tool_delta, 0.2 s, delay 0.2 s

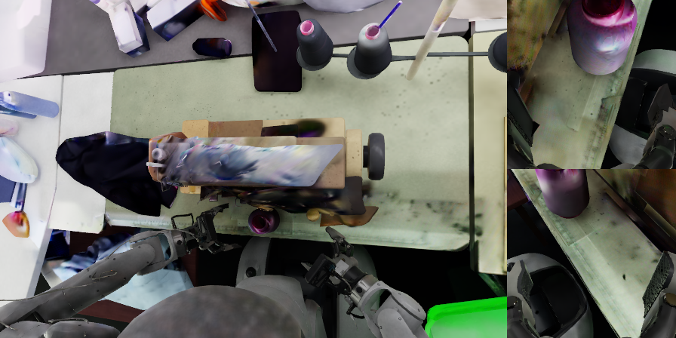R -98 847 -148, -74 41 53, 58 0 81, 109. L -325 864 -109, 79 55 27, 32 0 -95, 107. Camera 947, -30 95 6, 95 30 0

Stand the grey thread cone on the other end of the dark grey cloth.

R500500500500500500501 L507506513498500501501
